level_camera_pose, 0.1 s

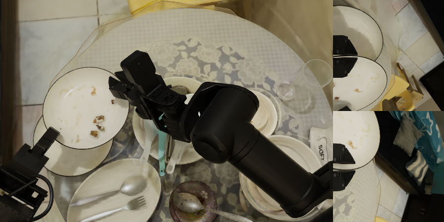R -116 813 338, -57 63 52, 72 9 69, 12. L -261 820 208, 8 75 66, 59 -57 57, 5. Camera 954, 0 95 31, 100 0 0
R471703335443563552572509569012 L435705302508575566559443557005

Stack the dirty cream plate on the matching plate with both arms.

R465707331441564549569508572000 L431707297505574567556443560000
